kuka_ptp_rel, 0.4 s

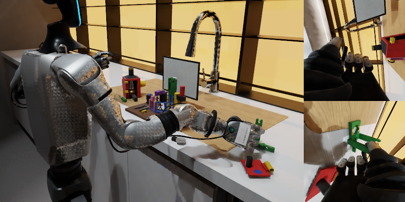R joints -26 -23 -14 18 0 41 -23, 414 -344 56, 93 17 -33, -15 99 8, 17, tips -5 -80 141, -4 -112 141, 3 -82 91, 19 -84 92, 32 -91 85. L joints 12 56 4 -15 -37 -19 23, 318 246 206, 61 -71 34, 69 69 21, 17, tips -2 87 136, -1 119 138, 6 89 85, 19 95 84, 32 100 78. Camera -221 -670 378, 60 73 -33, 77 -64 0

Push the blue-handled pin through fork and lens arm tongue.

R: PTP_REL {A1 -0.06, A2 -2.77, A3 0.21, A4 -9.09, A5 0.79, A6 9.57, A7 3.38}
R: GRIP(0.0)
L: GRIP(20.1)
